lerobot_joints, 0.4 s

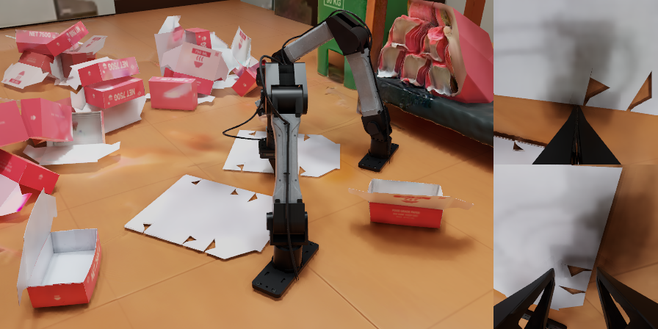R joints -1 112 77 -62 -7 -31, 326 -291 27, -12 13 -98, 49 -86 -18, 60. L joints -57 125 94 -59 0 1, 223 -37 13, 0 0 -100, -85 -53 0, 0. Camera -385 1084 736, 47 -74 -48, -85 -53 -1
{"right_j1.pos": -0.5, "right_j2.pos": 112.3, "right_j3.pos": 77.0, "right_j4.pos": -61.6, "right_j5.pos": -7.5, "right_j6.pos": -30.8, "right_grip.pos": 61, "left_j1.pos": -56.9, "left_j2.pos": 124.9, "left_j3.pos": 93.5, "left_j4.pos": -58.5, "left_j5.pos": 0.1, "left_j6.pos": 0.8, "left_grip.pos": 0}

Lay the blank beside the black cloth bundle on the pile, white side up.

{"right_j1.pos": 0.0, "right_j2.pos": 113.3, "right_j3.pos": 74.8, "right_j4.pos": -58.1, "right_j5.pos": -5.4, "right_j6.pos": -29.6, "right_grip.pos": 61, "left_j1.pos": -56.9, "left_j2.pos": 126.2, "left_j3.pos": 93.0, "left_j4.pos": -57.3, "left_j5.pos": 0.1, "left_j6.pos": 0.8, "left_grip.pos": 0}
